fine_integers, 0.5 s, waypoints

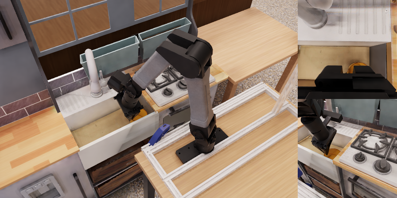R 279 143 -62, 38 4 -92, 2 -100 -4, 5. Camera -318 420 812, 56 -34 -75, -52 -85 0
27881,14295,-6234,-30431,-130,-6051,452

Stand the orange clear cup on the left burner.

29030,14271,6388,-29437,-1247,-7369,0
